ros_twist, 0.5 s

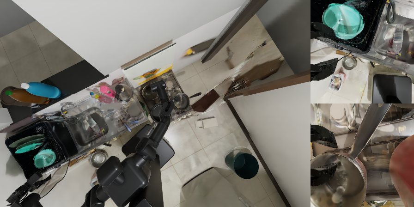R 336 -634 11, 11 2 -99, 40 91 7, 40. L 392 513 345, 10 -6 -99, -99 -7 -9, 39. Camera 136 -428 1480, 7 -6 -100, -68 -73 0

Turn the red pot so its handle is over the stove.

right_twist: {linear: {x: -0.010, y: 0.000, z: 0.098}, angular: {x: 0.02, y: 0.01, z: 0.00}}
right_gripper: {position: 0.070}
left_twist: {linear: {x: 0.000, y: 0.000, z: 0.000}, angular: {x: 0.00, y: 0.00, z: 0.00}}
left_gripper: {position: 0.040}
